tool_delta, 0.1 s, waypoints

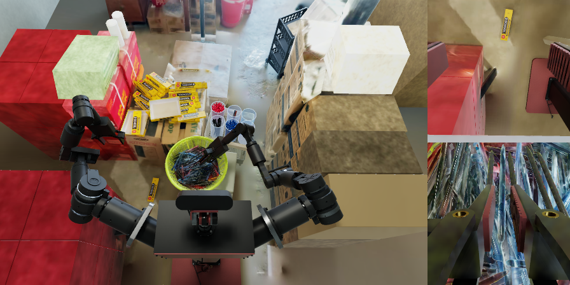R -48 1372 594, -61 76 -24, -36 0 93, 15. L -483 1086 574, -1 100 4, 100 1 3, 86. Camera 1442, 2 88 47, 100 -2 0

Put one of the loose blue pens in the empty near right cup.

R485500504500496500499 L500500500500500500500
